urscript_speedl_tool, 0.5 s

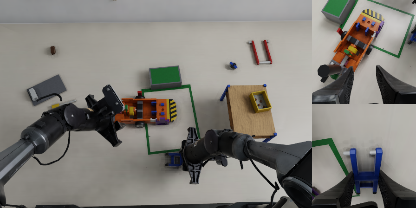R 88 832 176, -32 95 0, -2 -1 -100, 42. L -114 734 274, 42 85 31, 54 3 -84, 40. Camera 850, 0 91 41, 100 0 0

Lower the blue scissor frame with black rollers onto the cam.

speedl(in_tool([-0.070, -0.050, -0.046, 0.08, -0.18, -0.03]), a=5) # right
rq_move(254) # right
speedl(in_tool([-0.018, -0.101, -0.015, 0.13, -0.04, -0.31]), a=5) # left
rq_move(154) # left
